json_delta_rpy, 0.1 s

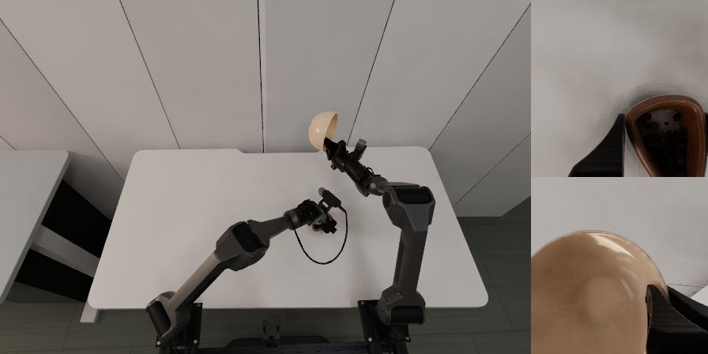R 560 -190 211, 87 49 4, 5 -2 -100, 5. L 349 -179 21, 31 -36 -88, -77 -64 0, 70. Camera -95 30 996, 55 0 -84, -2 -100 -2

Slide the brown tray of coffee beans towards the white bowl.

{"right": {"grip": 0.00}, "left": {"position": {"x": 1.1, "y": 2.4, "z": 5.6}, "grip": 0.29}}
